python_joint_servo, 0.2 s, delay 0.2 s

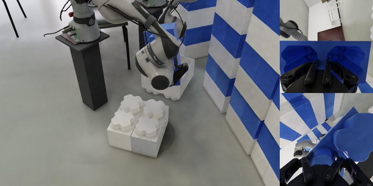R joints -30 63 25 -80 28 82 -16, 519 -204 616, -54 81 -25, -38 -49 -78, 82. L joints -4 72 -16 -121 -125 80 -59, 422 -106 533, 47 -84 26, 31 -12 -94, 26. Camera 1208 -1091 1353, -53 52 -67, 72 69 -4
right.servo_j([-0.524, 1.097, 0.430, -1.388, 0.491, 1.426, -0.285])
right.gripper.move(0.082)
left.servo_j([-0.063, 1.258, -0.284, -2.105, -2.189, 1.396, -1.036])
left.gripper.move(0.026)

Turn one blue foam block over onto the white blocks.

right.servo_j([-0.534, 1.059, 0.435, -1.444, 0.501, 1.474, -0.315])
right.gripper.move(0.042)
left.gripper.move(0.000)
